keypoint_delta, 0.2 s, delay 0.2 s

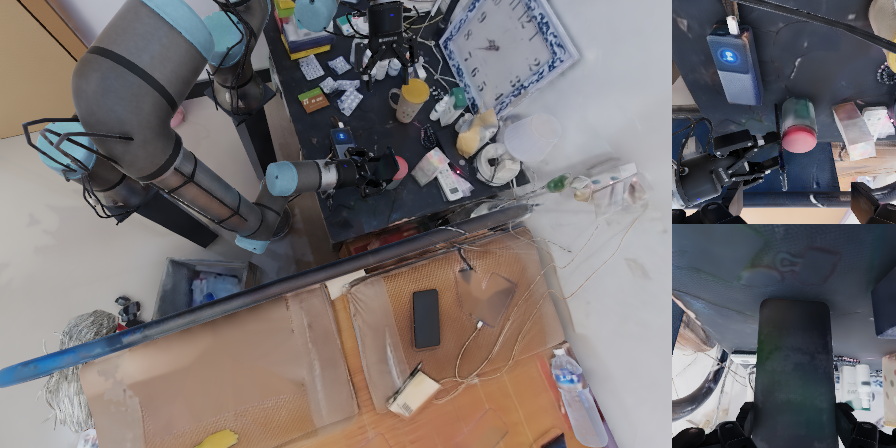R 191 750 354, 88 37 28, -32 6 94, 69. L 174 613 504, 18 71 -68, 97 0 26, 87. Camera 1041, 8 96 25, 100 -8 0

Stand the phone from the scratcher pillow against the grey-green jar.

R500505500487502538513497462 L500500500496500499505500501
